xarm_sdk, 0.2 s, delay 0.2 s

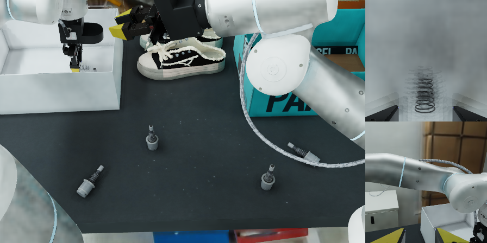R 679 158 370, 22 91 -34, 97 -23 0, 25. L 971 355 23, 0 8 -100, -100 -6 0, 49. Camera 57 43 813, 66 -1 -75, -1 -100 1
right.set_servo_cartesian([679.2, 158.0, 369.9, 179.7, -70.1, 76.9])
right.set_gripper_position(256)
left.set_servo_cartesian([970.9, 355.2, 22.6, -179.8, 4.9, -86.6])
left.set_gripper_position(495)

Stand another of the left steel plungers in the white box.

right.set_servo_cartesian([678.7, 143.0, 366.5, 179.9, -70.2, 76.8])
right.set_gripper_position(243)
left.set_servo_cartesian([970.1, 355.4, 55.9, -179.8, 4.9, -86.6])
left.set_gripper_position(507)
